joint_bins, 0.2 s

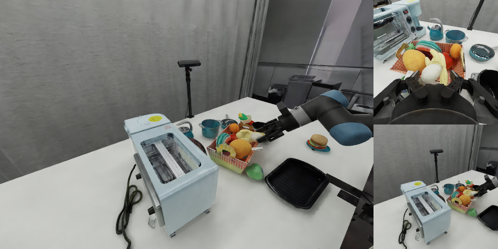R joints -217 -56 125 -177 -45 -58, 606 -68 124, 59 43 -68, 52 -85 -9, 85. Camera 355 505 507, 71 -49 -50, -58 -81 -3

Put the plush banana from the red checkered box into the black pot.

127 126 129 130 128 127 135
